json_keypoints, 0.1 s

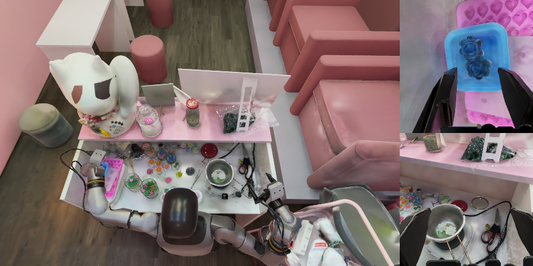R 166 -275 331, 88 38 -27, 39 -92 -1, 82. L 258 442 155, 34 22 -91, -16 -94 -29, 39. Camera -102 -50 1135, 51 1 -86, 2 -100 1
{"right": {"points": [60.5, -321.5, 362.8, 146.4, -228.7, 331.3, 186.6, -322.2, 329.8]}, "left": {"points": [216.9, 415.1, 264.7, 253.4, 413.6, 146.6, 262.7, 469.7, 163.7]}}

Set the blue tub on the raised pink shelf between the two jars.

{"right": {"points": [60.5, -321.4, 362.8, 146.4, -228.5, 331.3, 186.6, -322.0, 329.8]}, "left": {"points": [200.4, 413.9, 262.9, 259.7, 411.2, 155.8, 264.4, 457.6, 168.1]}}
